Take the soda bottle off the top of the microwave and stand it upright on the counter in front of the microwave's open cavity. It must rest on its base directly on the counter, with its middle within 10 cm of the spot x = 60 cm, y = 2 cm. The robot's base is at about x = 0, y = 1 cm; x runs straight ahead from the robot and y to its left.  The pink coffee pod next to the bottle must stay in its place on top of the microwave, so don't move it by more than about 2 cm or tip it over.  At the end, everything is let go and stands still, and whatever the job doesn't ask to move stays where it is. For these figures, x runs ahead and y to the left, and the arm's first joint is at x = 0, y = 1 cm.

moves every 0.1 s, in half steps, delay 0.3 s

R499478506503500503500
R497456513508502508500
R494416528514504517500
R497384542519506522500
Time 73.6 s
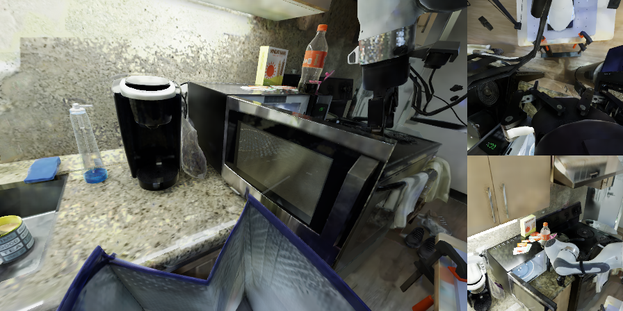C526 R592534355536593493430522431088e658448283

R499364553523506528500
R501356559524506527500
R500360566523504528500
R498366572522504526500
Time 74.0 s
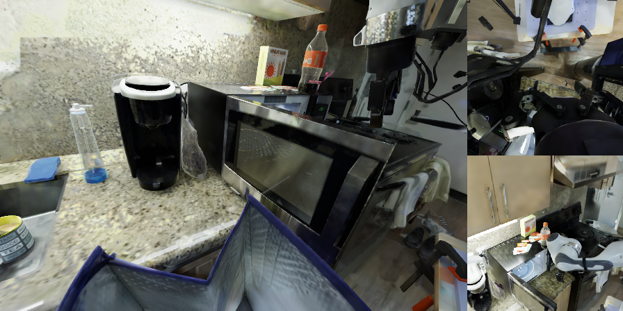C526 R590521360527596500427520435088e661448281

R495374581522504526500
R491378590524504525500
R489382597524502525500
R487384601524502525500
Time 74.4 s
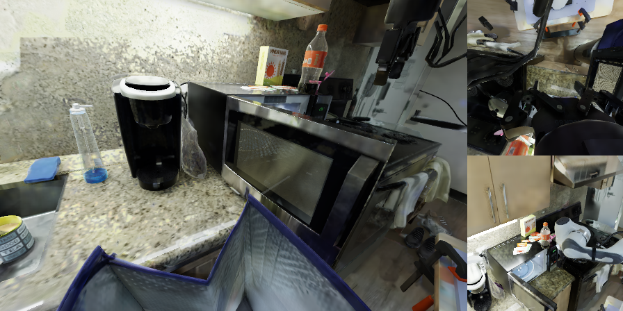C526 R589501369513599511422517440088e665449278

R485390608524502525500
R482394613522502526500
R479400619522502526500
R476404624522502526500
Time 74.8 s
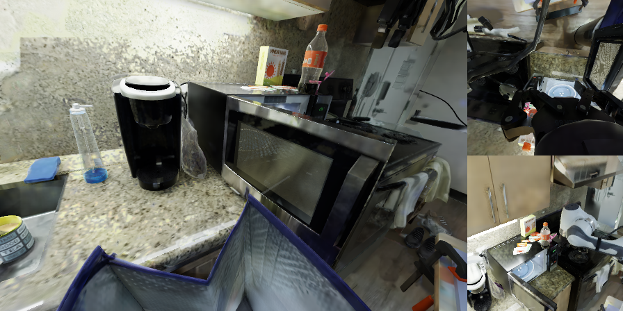C526 R588483382499597524418513444088e664449279

R473412629520502526500
R470418634521502528500
R472434623518502525500
R477450608515500519500
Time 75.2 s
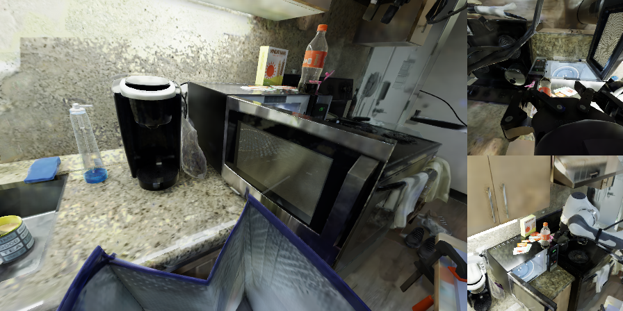C526 R586469398488592536415509448088e662448284

R481462588512500516500
R483468571511498514500
R486474556508498510500
R490478547508498508500
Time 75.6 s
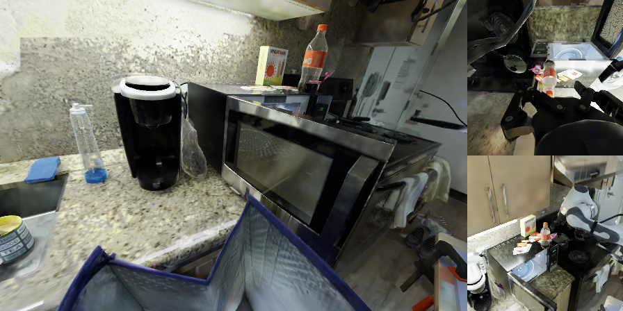C526 R583462414479587544413504451088e658448290

R491482541506498507500
R492486537506496507500
R493488534506496507500
R493488532506496507500
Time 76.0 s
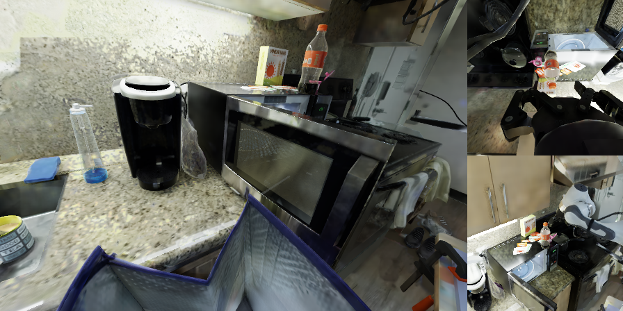C526 R582459420476585548412502452088e656448293

R495490532505496505500
R494490530505496505500
R495490526503496505500
R496492519
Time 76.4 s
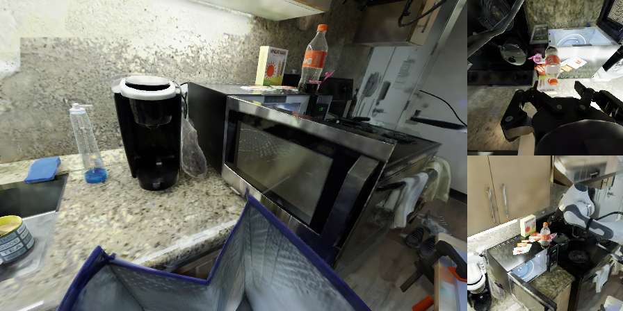C526 R581458423474583549412501452088e655449295

R497492515
R499492513
R499492513
R499492513
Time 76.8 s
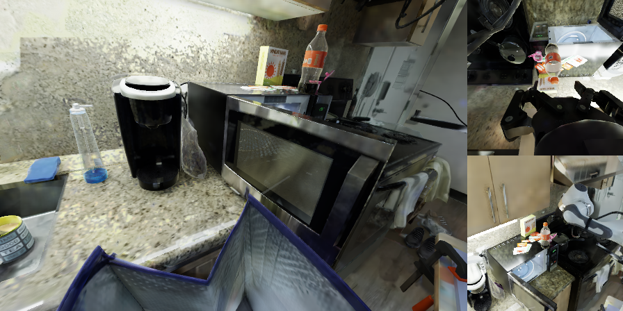C526 R580458425473583550412500452088e654449296

R500494510
R500496508
R499498504
hold
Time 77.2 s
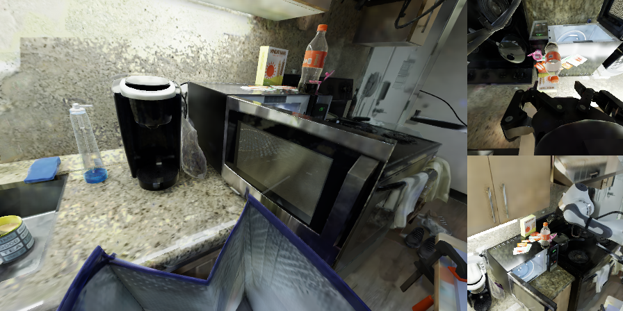C526 R580457426472582550413500451088e654449296

hold
hold
hold
R483518516
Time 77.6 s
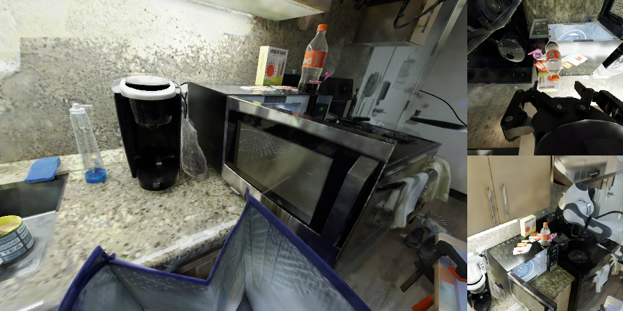C526 R580457427471582550413500451088e654449297

R467534536
R467534536
R461546545
R459550548
R464544541
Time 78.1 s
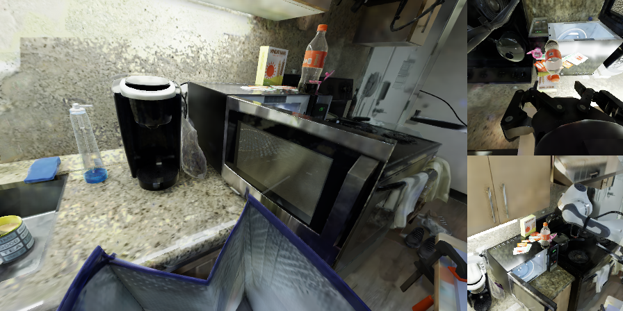C526 R578460430471582550413500451088e652449299

R471540535
R476536530
R483522518
R492510508500502500460
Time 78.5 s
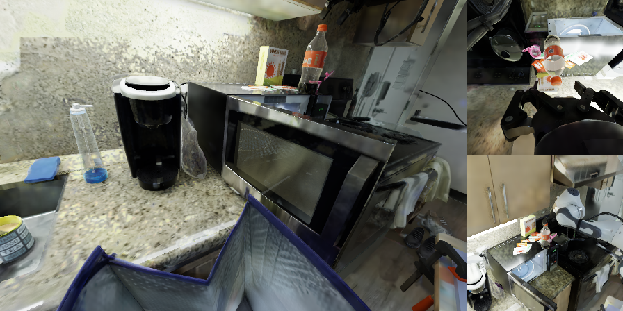C526 R573468436471582550413500451088e649451304

R496500501500502500460
R500496498500502500460
R500496498500502500460
R499498496500502500460
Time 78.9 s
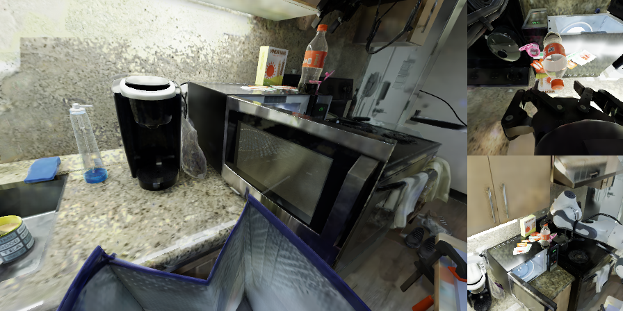C526 R571471439472582550413500451076e647451306

R499500496500502500460
R499500496500502500460
R499502496500502500461
R499502496500502500470
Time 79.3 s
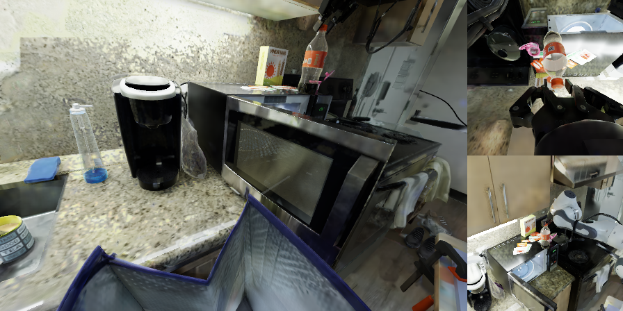C526 R571471439471582550413500451039e647451306

R499502496500502500472
R499502496500502500472
R499502496500500500472
hold
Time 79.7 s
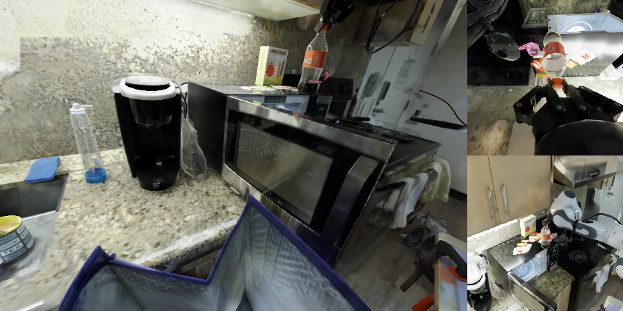C526 R571471439471582550413500451029e647451306

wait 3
R499490496
R497480495
R492458492
R488438490
R492442493
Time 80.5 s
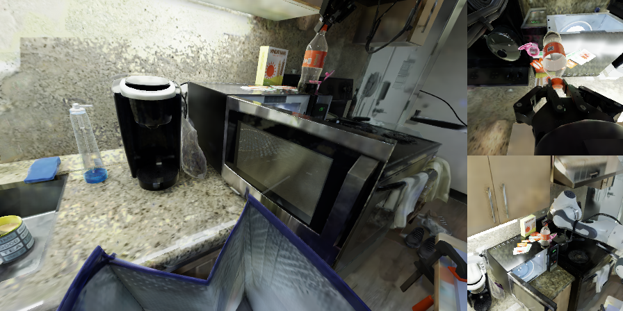C526 R570471439471582550413499451029e647451306

R496458499
R499478506
R500490510
R500492510
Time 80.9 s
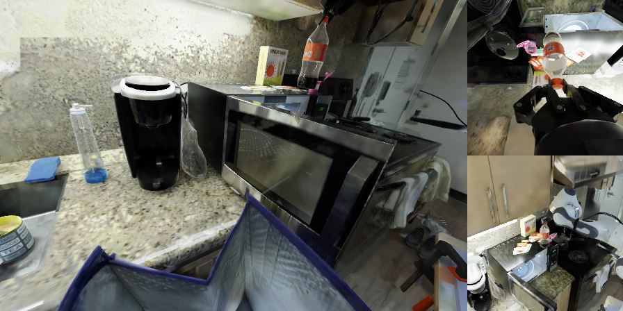C526 R569464436470581550413499450029e646451306

R500490510
R500490510
R500490508
R501494506
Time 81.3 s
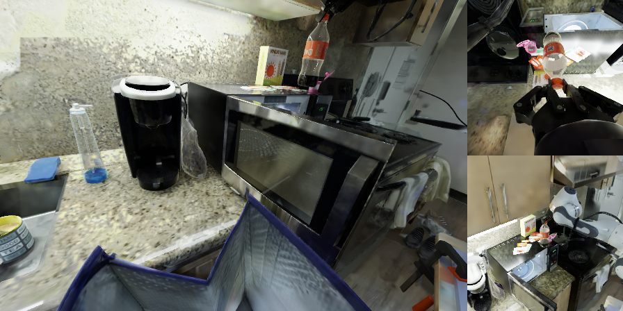C526 R569464436471582550413499451029e646452307

R503498503
R504500501
R504502501
R506502499
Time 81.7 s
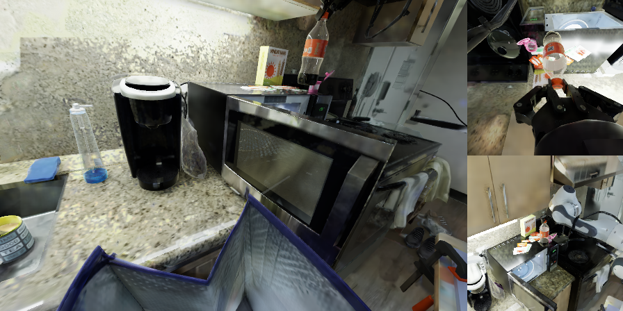C526 R568463437471582550413500451029e645452308

R504502499
hold
hold
hold
hold
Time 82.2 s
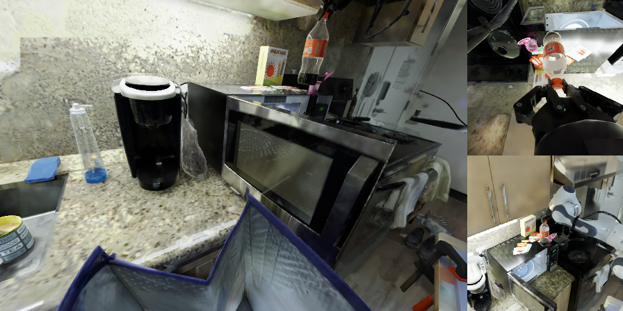C526 R568463438472582550413500451029e645452308

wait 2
R503500475
R504498452500496500490
R503500421500494500490
R502500397500492500490
R500502398500492500490
R497510394500490500490
R495520395502490502490
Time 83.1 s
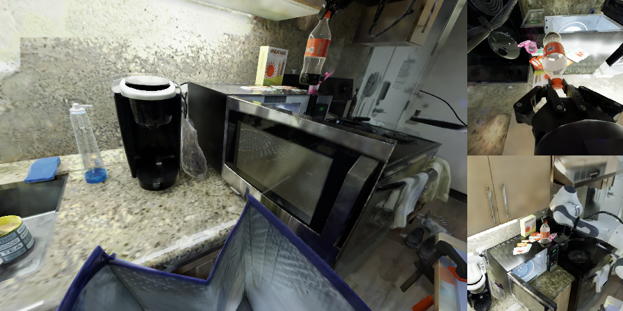C526 R569462432471582549414500449029e647451304

R493526393502490502490
R485538395502492502490
R482546398502492502490
R477552405505492503490
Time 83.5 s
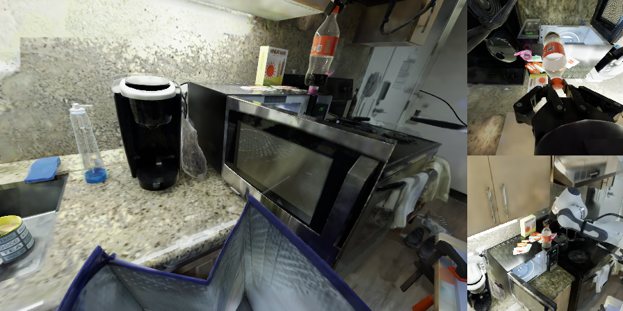C526 R568463418469583547416500445029e653449295

R472564420505490503490
R470574431505490503490
R468580439505490503490
R468584450503492503490
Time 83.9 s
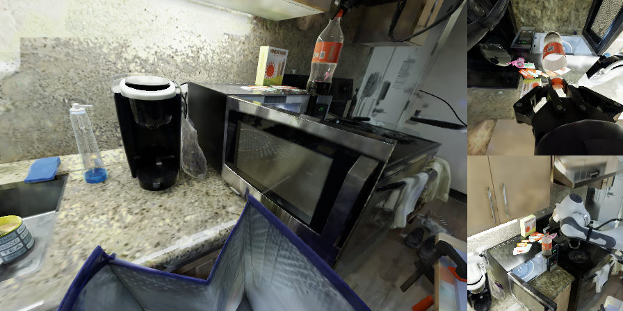C526 R564470405468583545419500442029e659448287

R468586458503492503490
R469584464503492503490
R471586470505492503490
R471586472505490505490
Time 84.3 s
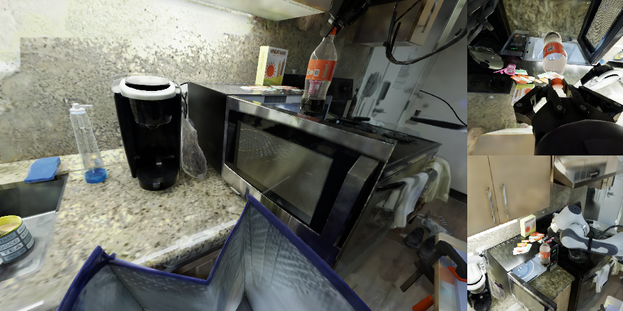C526 R560483399466583543422500438029e661448283

R474586473505490505490
R478588474503490503490
R481588478503490503490
R479588480503488503490
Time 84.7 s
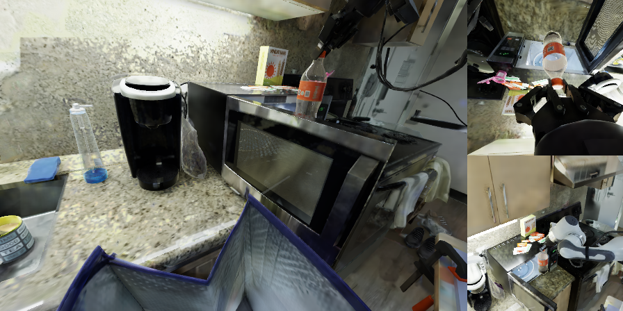C526 R555497396464583542424500435029e662448283

R480590486503488503490
R481592488503486503490
R482590492503486505490
R484590493503490505490
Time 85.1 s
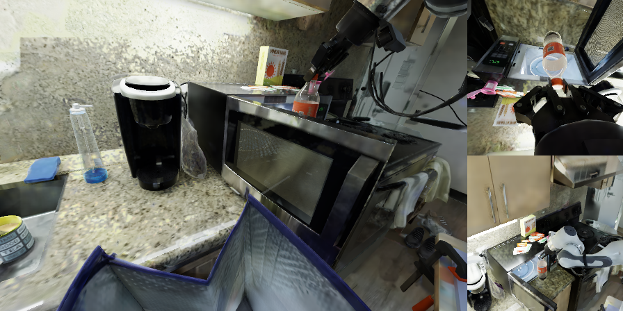C526 R553511393463583541426500433029e661448283

R487590495501492506490
R489582494501494506490
R489562496501494506490
R491550498501496506490
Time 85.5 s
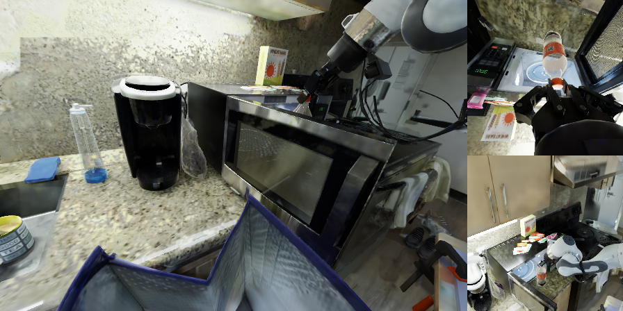C526 R552525392462583540428501430029e659448286

R492538500501496506490
R492532500501496506490
R492528500503496503490
R494524499
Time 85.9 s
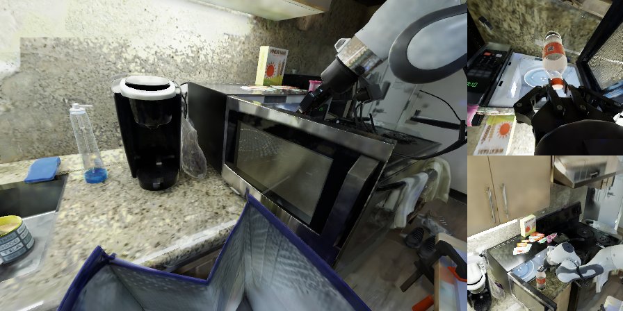C526 R551535392461583540429501430029e656448289

R494518501
R494514501503496503490
R494514501503496503490
R494514501503496503490
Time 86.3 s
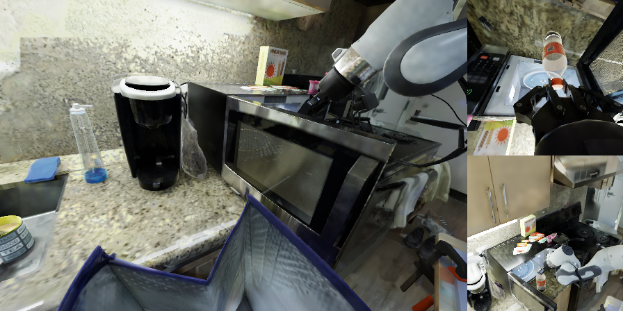C526 R551540391461583540429501430029e654448290

R494514501503496503490
R494508501503496503490
R494504501503496503490
R494498501503498505490
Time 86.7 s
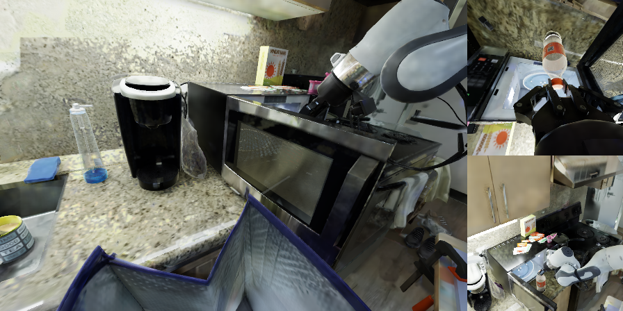C526 R551542391461583540429500429029e653448291

R496498501
R496498501
hold
hold
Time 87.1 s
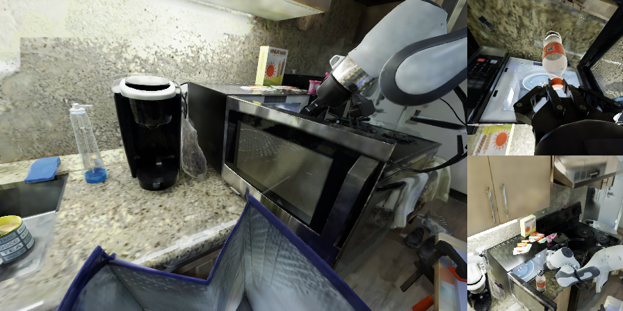C526 R551543392461583540429500429029e653448292

hold
hold
hold
hold
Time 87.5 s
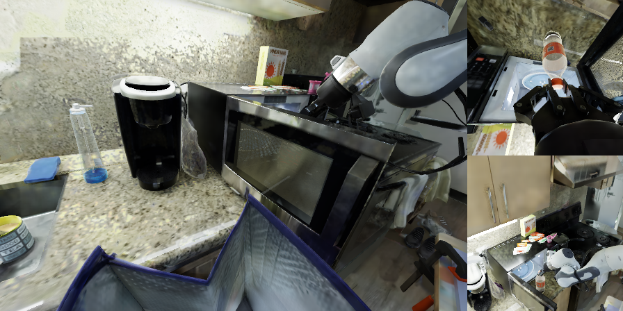C526 R551543392459582540430500429029e653448292

hold
R500500500500500498529
R500500500500500498529
R500500500500500498529
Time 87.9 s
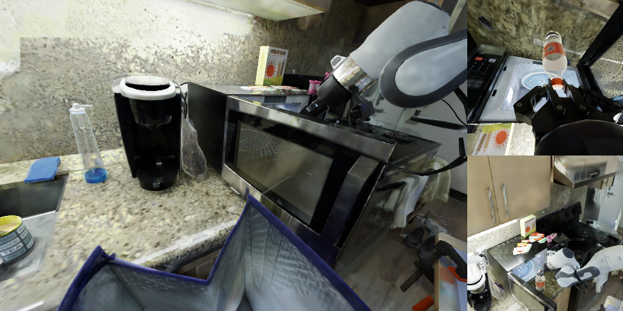C526 R551543392459582540430500429029e653448292

R500500500500500498520
R500500500500500498512
hold
hold
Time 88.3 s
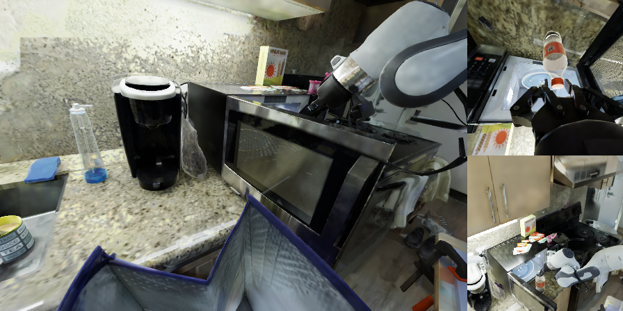C526 R551543392459582540430500429054e653448292

hold
hold
hold
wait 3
R508486492500500500531
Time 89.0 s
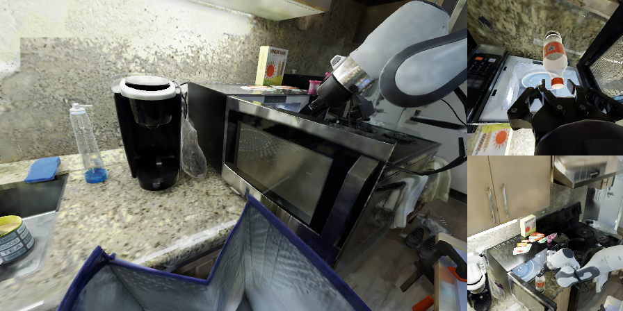C526 R551543392459582540430500429057e653448292

R515470484500500500531
R532440468500500502528
R545412455500500502519
R554400447500500502510
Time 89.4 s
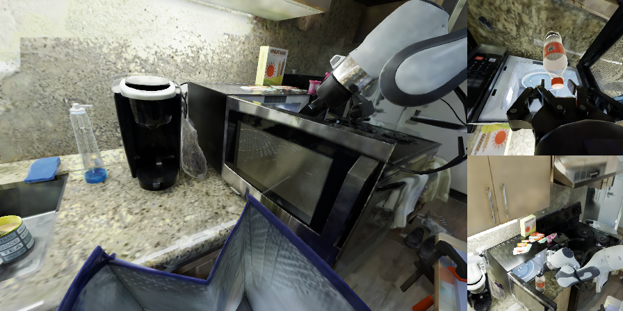C526 R551542391459582540430500428069e654448290

R560400440
R548434450
R535468462
R521498475
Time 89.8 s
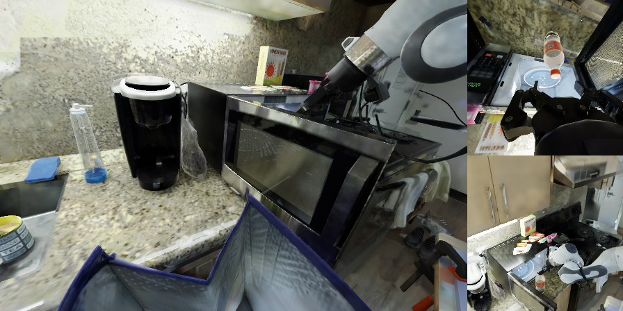C526 R555528387460582540430501429088e661448284

R513512483
R508516488
R506512489
R504506491
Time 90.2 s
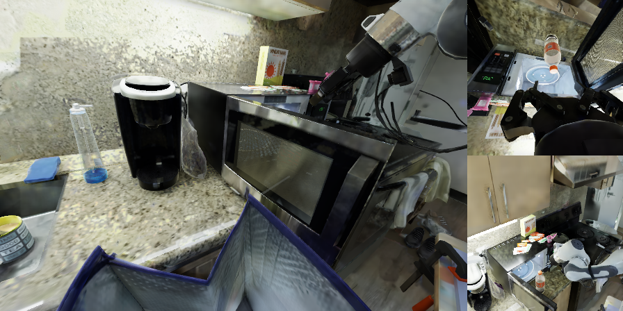C526 R559523384459582541430501429088e668449278

R501500494
R499496496
R497496497
R498498498
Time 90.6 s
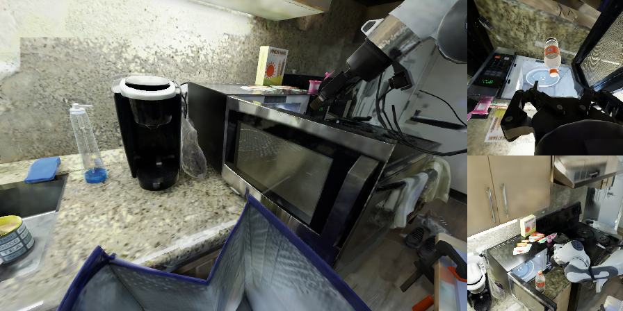C526 R560525383460583540430501429088e668449277

hold
hold
hold
hold
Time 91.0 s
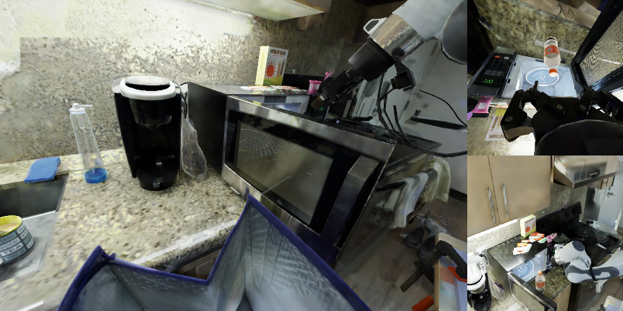C526 R560524382459582541430500429088e669449277

hold
hold
hold
hold
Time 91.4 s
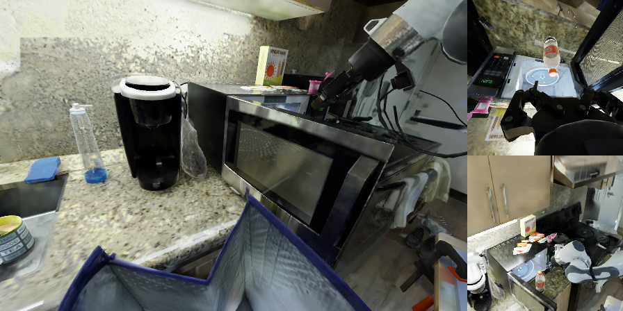C526 R560524382459582540430500429088e669449277

hold
hold
hold
hold
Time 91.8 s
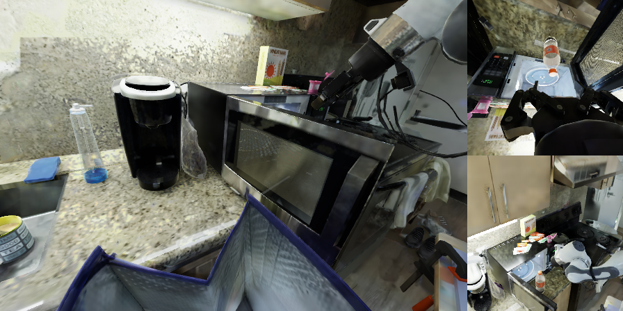C526 R560524382459582540430500428088e669449277

hold
hold
hold
hold
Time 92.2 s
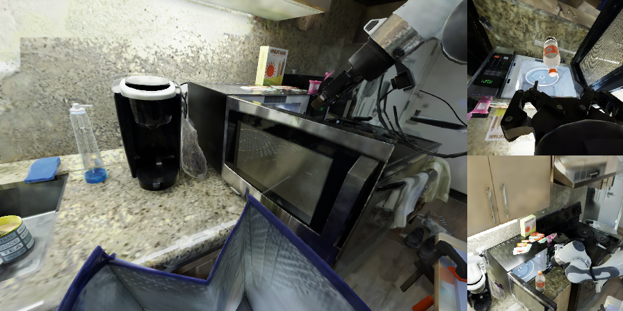C526 R560524382459582540430500428088e669449277

done
